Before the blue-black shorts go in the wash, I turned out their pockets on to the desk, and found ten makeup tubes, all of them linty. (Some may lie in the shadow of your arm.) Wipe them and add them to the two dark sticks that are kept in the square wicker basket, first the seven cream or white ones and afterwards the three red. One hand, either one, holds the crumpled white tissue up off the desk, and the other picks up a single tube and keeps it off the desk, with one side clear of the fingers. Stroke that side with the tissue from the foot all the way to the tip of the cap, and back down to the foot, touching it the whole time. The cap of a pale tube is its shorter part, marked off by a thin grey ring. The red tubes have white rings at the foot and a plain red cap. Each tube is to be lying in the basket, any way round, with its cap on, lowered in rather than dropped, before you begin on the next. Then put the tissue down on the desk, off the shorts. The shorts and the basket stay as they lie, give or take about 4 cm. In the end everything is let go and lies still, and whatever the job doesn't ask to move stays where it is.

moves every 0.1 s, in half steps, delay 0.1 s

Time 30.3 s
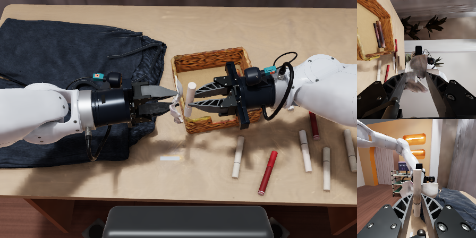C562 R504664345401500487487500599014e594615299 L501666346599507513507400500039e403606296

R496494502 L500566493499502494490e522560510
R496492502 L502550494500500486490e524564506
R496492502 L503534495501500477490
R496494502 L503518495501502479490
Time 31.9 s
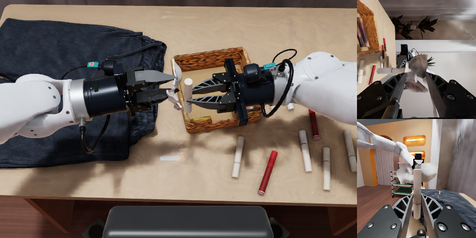C562 R504661345401499488488499599014e594615299 L501650345599500513500400500039e397604290

R503510495 L501486498499500516490
R501506498 L501496498497500508490
L501496498
hold
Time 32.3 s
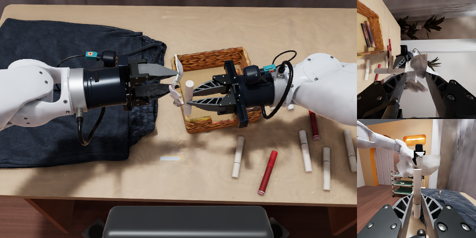C562 R504662345401499487487499599014e594615299 L501648345599509513509400501039e395599288

L501500498
L500500500
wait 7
R520502513503500488490 L482500498
R543504526504502476490 L463500495
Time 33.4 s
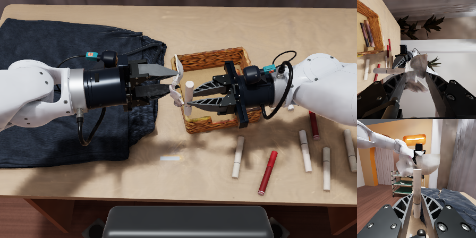C562 R504663345401501487487500599014e594614299 L501648345599509513509400501039e395599287

R545502548508504469490 L453502498
R538508556510504466490 L454502501
R524510561510502466490 L460502500
R517514561509500465490 L464502500502500501490
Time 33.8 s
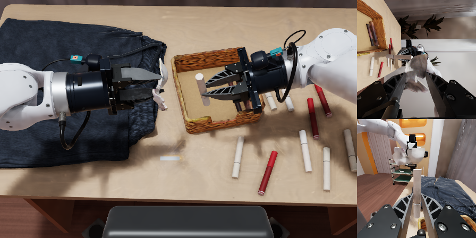C562 R512666353404524489488499599014e594608301 L493648343599509512509400502039e392600283

R511516560510500463490 L468504501
R507516559511500464490 L473504501
R504522555510500466490 L484502502
R504528553509502465490 L493500503
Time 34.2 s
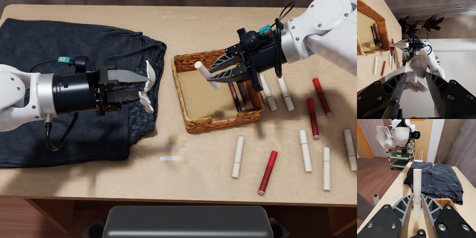C562 R515671365414550491488497599014e587602306 L488649343599509512509400501039e391600281

R503538547510502463490 L496500502
R501542542510500463490 L496500502
R500546533509500465490 L496500502
R499550528509500465490e459504516
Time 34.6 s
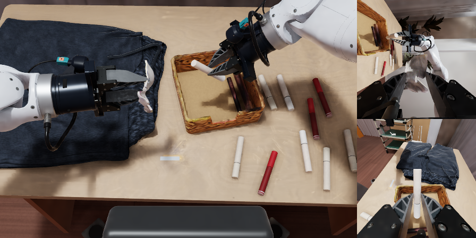C562 R516681374430571496488494599014e578600310 L488649343599509512509400501039e391600281

R499552521509498465490e460506514
R495554518507500467490
R497558515506500466490
R497558512506500466490
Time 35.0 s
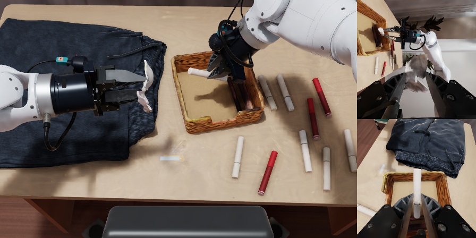C562 R517692379451587501487492599014e569600313 L487649343599509512509400501039e391600281

R496554509509500465490
R495548504509498465490
R494542501507498464490
R494536501506500466490
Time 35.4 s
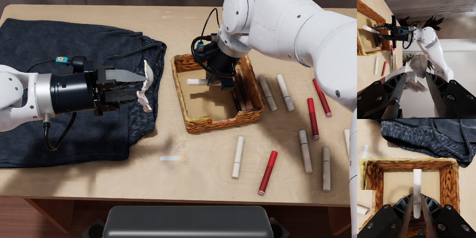C562 R518703381476597506485490598014e559602315 L487649343599509512509400501039e391600281

R494520501503498481490
R494518501504498483490
R502520504506500480490
R496518499503498485490
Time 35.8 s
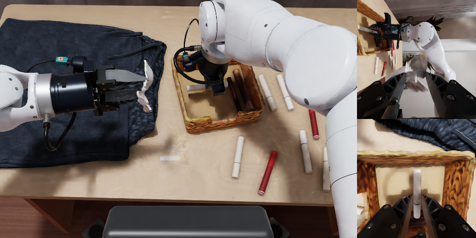C562 R518708381493599509483490598014e551604316 L487649343599509512509400501039e391600281

R497514501
R501514503
R502514501
R500514500
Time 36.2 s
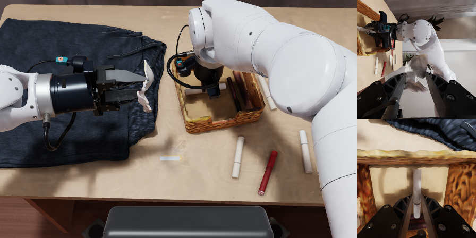C562 R517711382498599510482490598014e547607315 L487649343599509512509400501039e391600281

R500514500
R500510500
R502504501
hold
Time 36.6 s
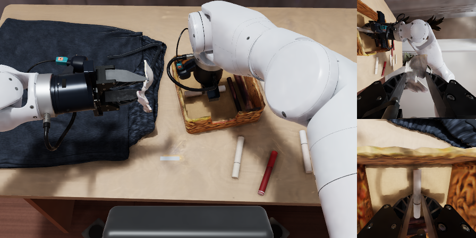C562 R517713382498599510482490598014e546609315 L487649343599509512509400501039e391600281

hold
hold
hold
R500500500500500500514
R500500500500500500508
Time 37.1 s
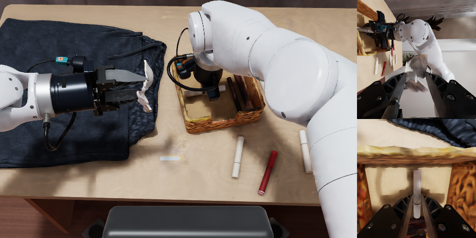C562 R517713382498599510482490598015e546609315 L487649343599509512509400501039e391600281

hold
hold
hold
hold
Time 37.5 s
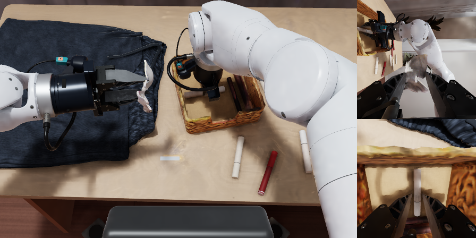C562 R517713382498599510482490598022e546609315 L487649343599509512509400501039e391600281

hold
R502476497
R502452494
R510426495502490501506
R518414488500476500506
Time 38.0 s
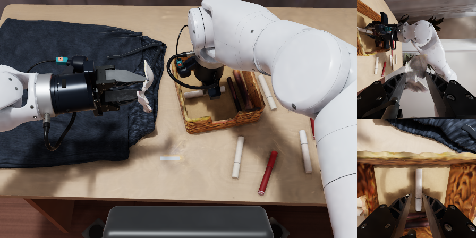C562 R517708380498600509480491598023e549603315 L487649343599509512509400501039e391600281

R536430478501470498500
R551454469501470498500
R546474470498478499500
R547484471498478499500
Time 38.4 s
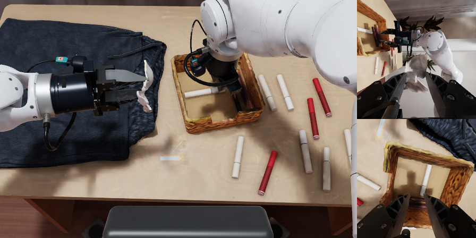C562 R524697375497600508460491591027e557588314 L487649343599509512509400501039e391600281

R553492466498472499500
R551496469498480499500
R549496470498478499500
R555498464498472499500
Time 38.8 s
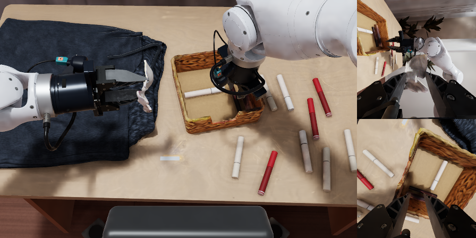C562 R533696369497600507446493584027e563583312 L487649343599509512509400501039e391600281

R549500470498478499500
R548500467500478500500
R553500463500472500500e548482478
R548500467498478499500e541488481
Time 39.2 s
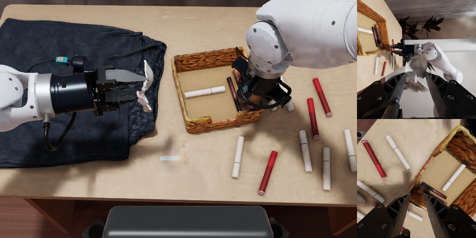C562 R544696361497600505428494569027e571578309 L487649343599509512509400501039e391600281

R545500467498480499500
R551500462498472499500
R545500467498478499500
R545502467498478499500
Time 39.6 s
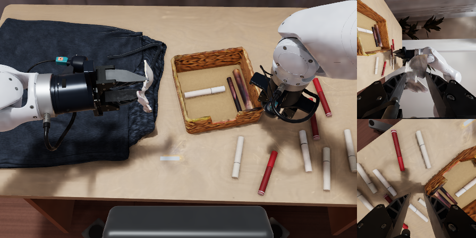C562 R554697355498600504417496556027e577576305 L487649343599509512509400501039e391600281

R553502463498472499500
R545502467497480501500
R539504470499476502500
R540508471500470500500
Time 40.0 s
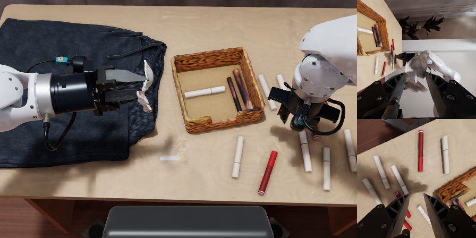C562 R564698348498600502409498540027e583573302 L487649343599509512509400501039e391600281

R530506476498482499500
R521508483498480499500
R518512483498472499500
R519512482497478501500e521510490
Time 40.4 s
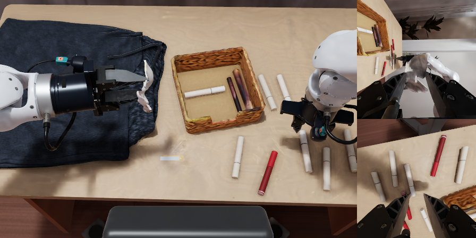C562 R571700344500600502402499519027e587573299 L487649343599509512509400501039e391600281

R513512484497484501500e519512493
R507514490499486502500
R504514491499486502500
R504510491499488502500
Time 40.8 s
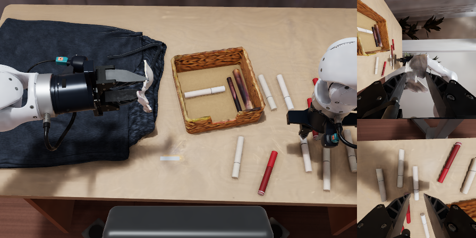C562 R574702342500600501400500506027e589575298 L487649343599509512509400501039e391600281

R502512494
R501514496
R502514497
R500508500
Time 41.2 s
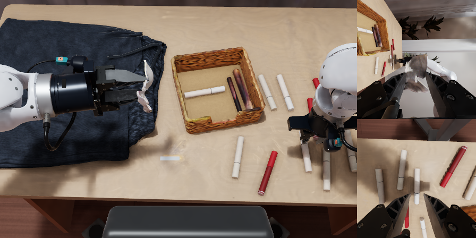C562 R575704340500600500400500501027e590576298 L487649343599509512509400501039e391600281

hold
hold
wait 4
R499524497
R502550494
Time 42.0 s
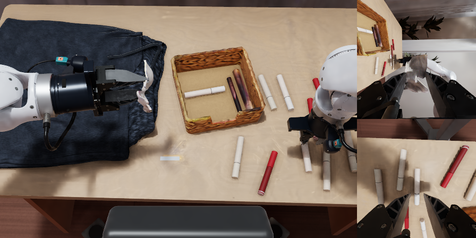C562 R575706341499600500400499501027e590578299 L487649343599509512509400501039e391600281

R504554491
R502544494
R499524497498500499473
R498508496498500499473
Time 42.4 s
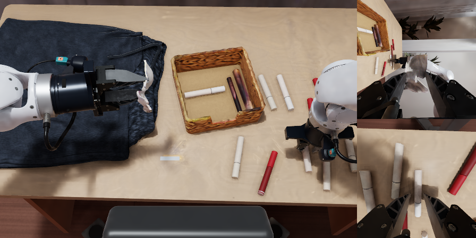C562 R575714340499600500400499502027e589583302 L487649343599509512509400501039e391600281

R497500501500500500487
R497500501500500500487
R500500500500500500487
R498472499499504504490
R498444499498510511490
R487430506497518519490
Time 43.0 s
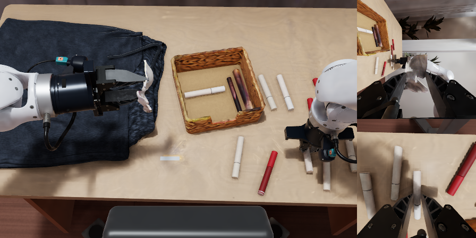C562 R575712339497600499400497504014e590582301 L487649343599509512509400501039e391600281

R474432507495524526490
R462438506494526527490
R455442507494526527490
R447448508492524526490
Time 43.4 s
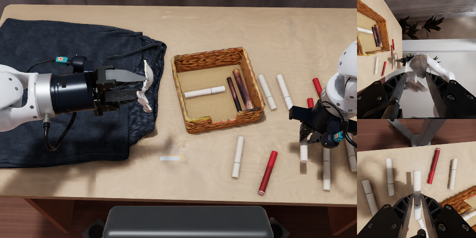C562 R570701340482598496403483519014e595577295 L487649343599509512509400501039e391600281

R443452506490522527490
R442456508490522527490e511500490
R444460509489522524490e509504494
R441464507488522526490
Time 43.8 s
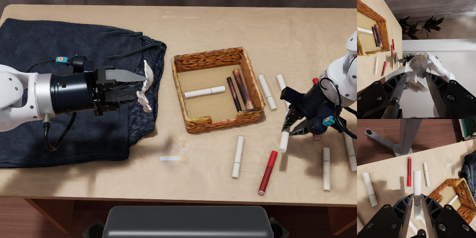C562 R557691340462592494414466538014e596575293 L487649343599509512509400501039e391600281

R439466506485522526490
R438468503484520525490
R437470504482518524490
R436470503482518524490
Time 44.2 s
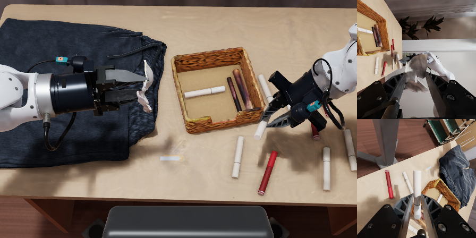C562 R542682342441580493432455558014e596576294 L487649343599509512509400501039e391600281

R437472504480516523490e502520508
R437472502479514525490e506528509
R437472504480516527490
R446476503477516524490 L513500502
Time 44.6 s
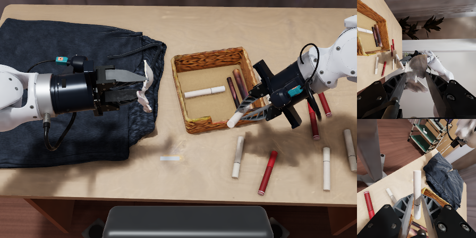C562 R528675343426567491449454573014e595580296 L487649343599509512509400501039e391600281

R448476502477514524490 L525500502
R452478500477512524490e511542505 L533500500
R458482499475510524490e518552502 L533500500
R465482503474512526490 L529500500
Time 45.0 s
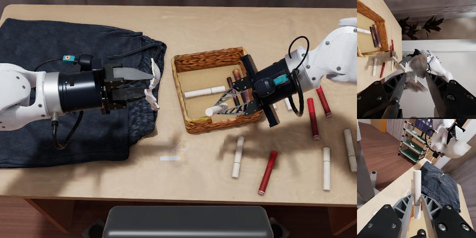C562 R517670344415551489465460585014e594585298 L491649344599509513509400501039e392600283

R470488502475512524490 L527500499
R471490500475510524490 L524500499
R472490499475508524490e508558503 L524500499
R484498499484502513490e512548496 L516500498
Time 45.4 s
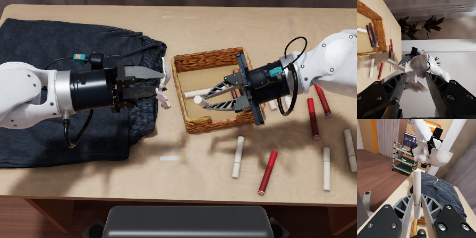C562 R511666344406532488479472594014e595593300 L496649345599509513509400501039e393600285

R489496502483504515490 L514500497
R486492503478506519490 L513500499
R489500498484504513490 L514500497
R489500498485502512490 L513500499
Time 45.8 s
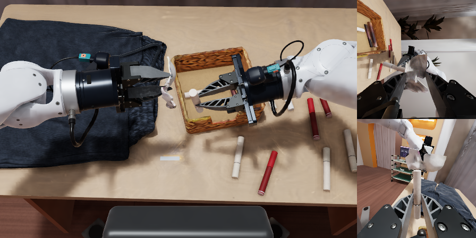C562 R508664345403520487484482597014e595601300 L498649345599509513509400501039e394600287

R486494500482502517490e499546497 L514500497
R486498500483502515490e501548496 L513500499
R490498501480502516490 L513500499
R490496501479502517490 L513500499
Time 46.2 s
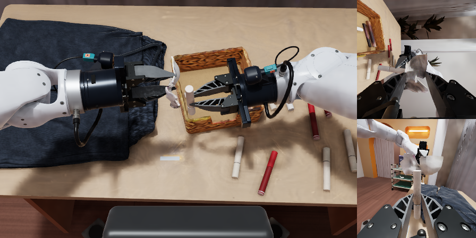C562 R505663345401507487487493599014e595609300 L500649345599509512509400501039e395600288

R491500499488500511490 L510500499
R497504498 L507500497
L504500498
L504500498
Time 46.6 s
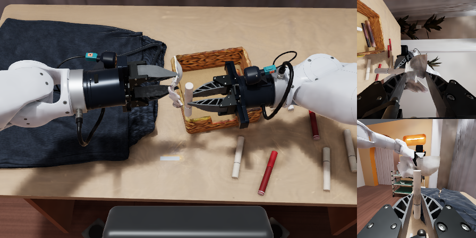C562 R504663345401500487487500599014e593613300 L501649345599509513509400501039e396600288

L504500498
L504500498
L504500498
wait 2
L501510498
L501520498
L498540499
L496556499
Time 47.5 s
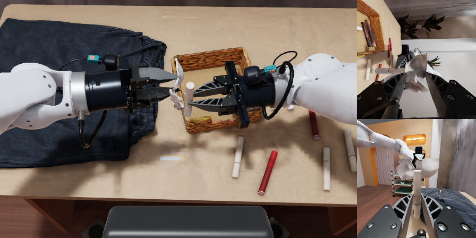C562 R504663345401500487487500599014e593613300 L501650345599509512509400501039e396601289

L496572499
L497578501
L498552499
L498552496
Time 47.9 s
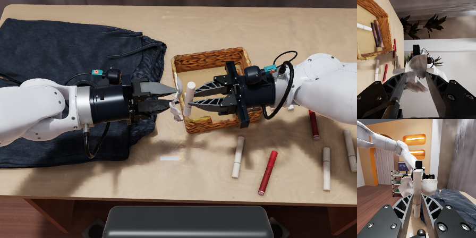C562 R504663345401500487487500599014e593614300 L501662345599508513508400500039e400607293

R497496498 L497566498
R497496498 L498574496498500499490
R496494499 L498568496499500494490e522554510
R496492499 L499554494500500488490e524560506
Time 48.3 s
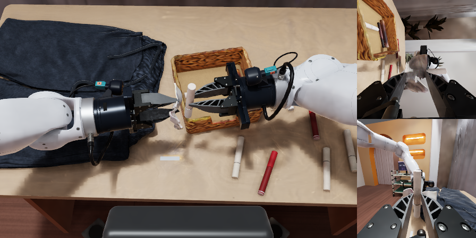C562 R505664345401501487487500599014e593614300 L501671346599506513506400500039e403612296

R496492499 L501536496501500479490
R496492499 L499512497501500479490
R497494501 L500498500502500482490
L497470501502500489490
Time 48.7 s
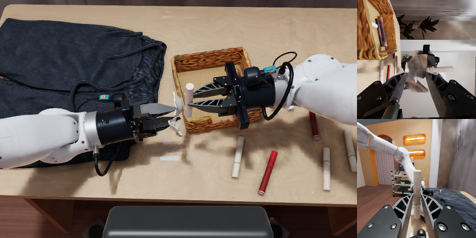C562 R504663345401500487487500599014e593614300 L501677345599491513491400499039e408622297

L497452501
L496426502
R502506497 L498414503
R502508497 L499410504
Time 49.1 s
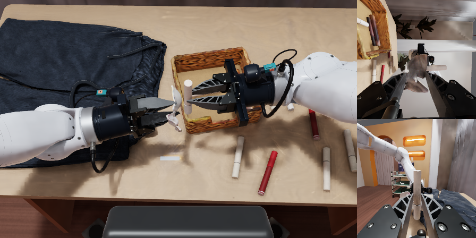C562 R504662345401499487487499599014e593613300 L500670344599490513490401499039e405619296

R501508496 L501410506
R501510496 L502418504502500504490
R502510494 L502428504502500511490e466462468
R502508494 L501446503499500516490e470468469
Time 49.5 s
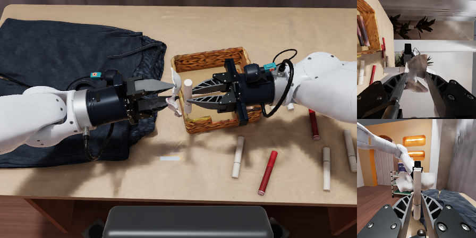C562 R504661346401499488488499599014e593613300 L500656345599492513492400500039e399611292

R502508494 L501460503500500519490
R502508494 L502474501501500517490
R502508494 L502482501500500514490
R502506497 L500492500499500509490
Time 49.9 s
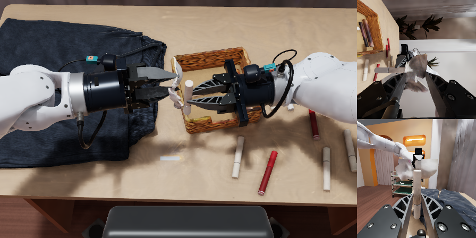C562 R504662345401499487487499599014e593613300 L501649345599507513507400501039e394604287

R501504498 L499494502
hold
hold
L500500500
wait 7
R523502515503502488490 L479510499501500496490
R544506531508504477490 L460520495502500494490
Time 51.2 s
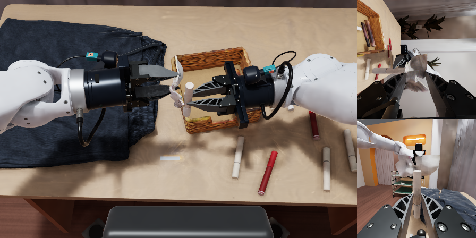C562 R504663345401499487487500599014e593613300 L501648345599510513510400501039e394603286

R542502549512506474490 L455550499499498494490
R530506553510506473490 L466566501500498493490
R518506543510504478490 L477564499499500494490
R510510547511504476490 L484564499499500494490
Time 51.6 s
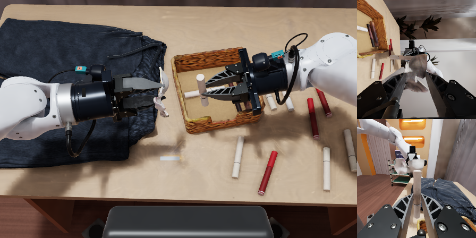C562 R512666353402520491490497599014e594607301 L494656344599503512503400500039e394608286

R509518559511504469490 L487568501501498491490
R507518567513504465490 L489568498499500490490
R504518567514504464490 L492562497498500492490
R500522562513504465490 L493550500499500490490
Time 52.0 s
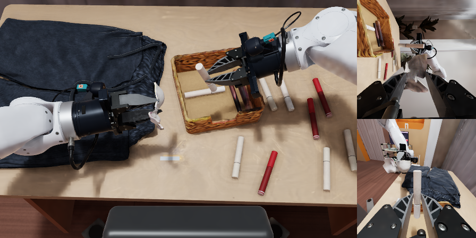C562 R514670363408540495492492599014e590603304 L492666343599496512496400499039e398615290

R499526559513504465490e462488521 L494544498499500490490
R498536554513504465490e461494520 L494538501500500493490
R497538553514504468490 L497532501502500494490
R497546546513502465490 L499518502e508528495
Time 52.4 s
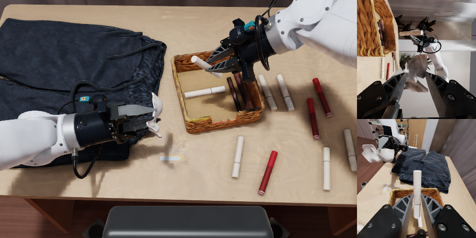C562 R515679376424565504493485599014e582599308 L490675343599489512489401499039e404623293

R494548542511504464490 L500508500e499518490
R493550536511504464490 L497500505
R493552533513502465490 L495502504
R493554529513502465490 L496502502
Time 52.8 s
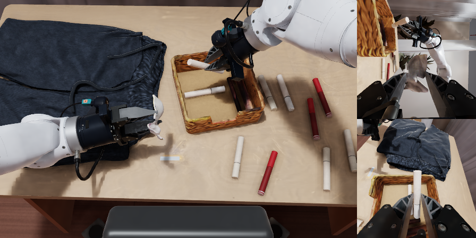C562 R516690384444582513492479597014e572599312 L491677343598487512487401498039e405626292

R494556524511502464490 L496502502
R491552518510502466490
R489546517510504466490
R491540513510502466490
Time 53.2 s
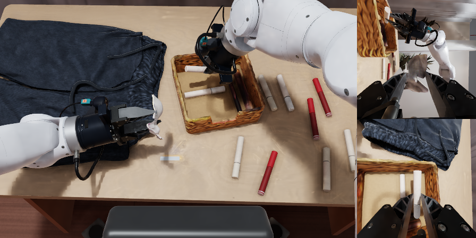C562 R516701390467592522489474596014e561600315 L490677343598487512488401498039e404626292

R491534511510502466490
R492520505506500480490
R491516503505500484490
R501516510508502481490 Le498510492
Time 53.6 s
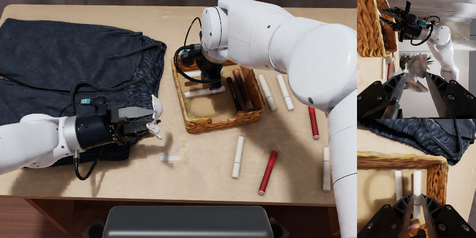C562 R515707391484595527485471595014e552602316 L490677343598488512488401498039e404626292

R491514503505500484490 Le497510491
R492512505503500492490
R496512507
R498514506
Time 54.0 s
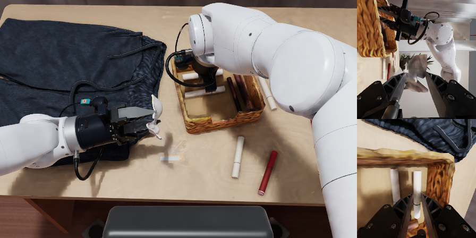C562 R515710393495595530484469594014e547605315 L490677343598488512488401498039e404627291

R498514503
R495514504
R496508502
R497504501
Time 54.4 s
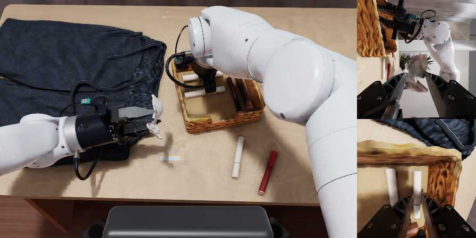C562 R515713393495595530484469594014e545609315 L490677343598487512488401498039e404627291

hold
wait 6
R499500502500500500514
R500500500500500500508
hold
